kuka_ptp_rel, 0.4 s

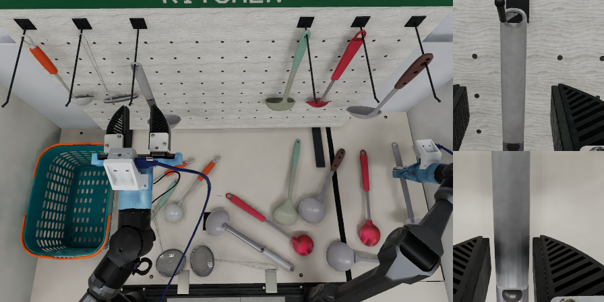R joints -46 124 -110 16 68 -54, 389 -600 77, 32 0 -95, 6 -100 2, 24. L joints -38 74 -82 87 36 -82, 407 160 502, 99 -1 14, -1 -100 2, 46. Camera 148 4 1021, 32 -2 -95, -2 -100 1

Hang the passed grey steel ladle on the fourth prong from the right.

R: PTP_REL {A1 1.50, A2 -6.58, A3 8.49, A4 4.26, A5 -0.37, A6 1.38}
R: GRIP(0.0)
L: PTP_REL {A1 0.05, A2 -0.62, A3 -2.61, A4 -12.76, A5 -0.71, A6 7.16}
L: GRIP(47.6)
